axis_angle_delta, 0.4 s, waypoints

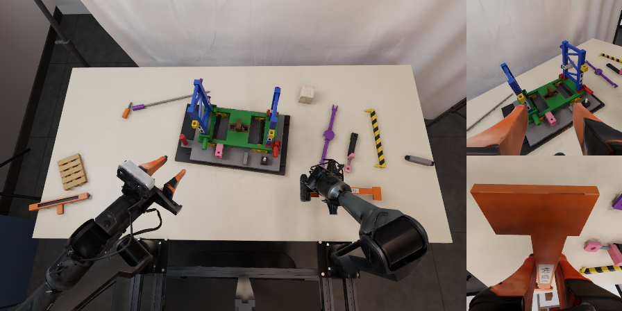R 206 -308 70, 9 -48 -88, 99 -3 12, 20. L 191 163 352, 77 -52 -38, -59 -80 -10, 43. Camera 2 -3 980, 33 3 -94, 2 -100 -3

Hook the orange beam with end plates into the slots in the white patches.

right position: 0.5 8.9 6.6; rotation: 0.73 -0.42 -0.53 32.4; gripper: 0.0
left position: -3.0 -6.4 4.4; rotation: 0.00 -0.37 -0.93 16.6; gripper: 4.4
